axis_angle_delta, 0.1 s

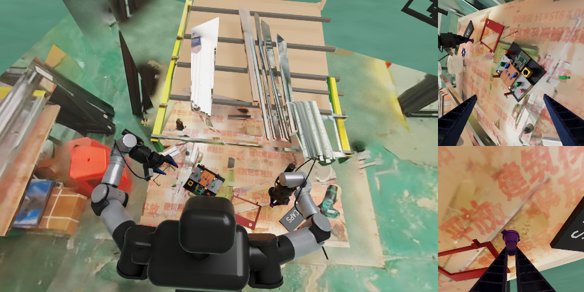R 267 -374 57, -21 12 -97, -56 -83 2, 13. L 383 216 226, -26 -69 -68, -21 73 -66, 103. Camera 10 -49 1379, 42 1 -91, 5 -100 1

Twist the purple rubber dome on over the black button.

right position: 1.8 2.4 0.0; rotation: -0.21 -0.13 -0.97 4.6; gripper: 0.0
left position: 0.0 0.0 0.0; gripper: 10.3
